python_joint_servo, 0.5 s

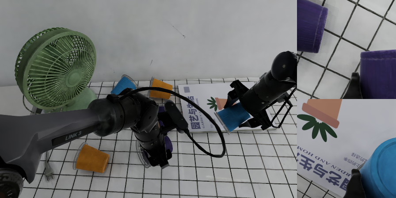R joints 6 109 -74 15 47 62, 398 -200 80, 19 22 -96, -86 -43 -27, 60. L joints -43 109 -72 -2 43 27, 301 29 62, 17 -18 -97, -91 -40 -8, 59. Camera 13 37 584, 67 2 -74, 0 -100 -3
right.servo_j([0.103, 1.897, -1.284, 0.260, 0.818, 1.076])
right.gripper.move(0.060)
left.servo_j([-0.749, 1.895, -1.255, -0.039, 0.750, 0.471])
left.gripper.move(0.059)

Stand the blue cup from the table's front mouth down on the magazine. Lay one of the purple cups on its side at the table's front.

right.servo_j([0.163, 2.043, -1.542, -0.203, 0.874, 1.341])
right.gripper.move(0.042)
left.servo_j([-0.879, 1.905, -1.259, -0.098, 0.758, 0.516])
left.gripper.move(0.042)
